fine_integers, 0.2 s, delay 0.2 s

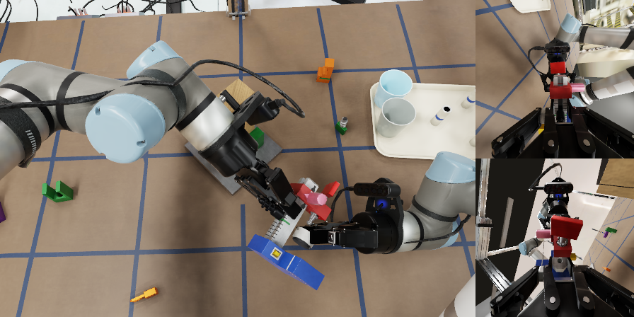R 296 -116 215, -10 90 42, 34 43 -84, 34. L 333 -84 243, -54 -64 -54, -36 -41 84, 27. Camera 170 -22 809, 41 3 -91, -2 -100 -4
29631,-11628,21529,-11026,-2845,-2592,3446,33258,-8430,24347,20370,-7587,-4008,2715

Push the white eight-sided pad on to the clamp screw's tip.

30567,-11566,21945,-10983,-2782,-2566,0,33241,-8433,24331,20368,-7599,-4013,12
